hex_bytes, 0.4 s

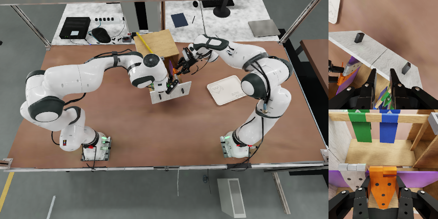R 81 958 750, -70 69 -18, -28 -3 96, 46. L 6 859 541, 20 96 20, -67 28 -69, 25. Camera 1192, -2 91 41, 100 2 0

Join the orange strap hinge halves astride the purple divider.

80A7FA8007F08007F73F795085797E79E57FAB7B7C
